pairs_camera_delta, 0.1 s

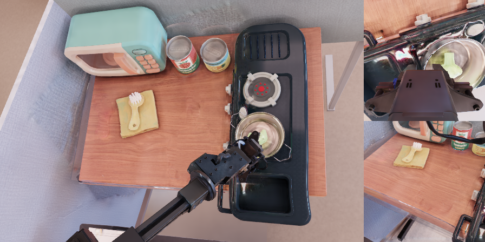R 145 71 661, 35 7 93, 28 -96 -3, 21. Camera 741, -28 -27 -92

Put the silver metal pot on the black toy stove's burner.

position x=-7 y=-2 z=-11 rotation rx=-1.2 ry=-0.1 rz=-0.2 grip=+1
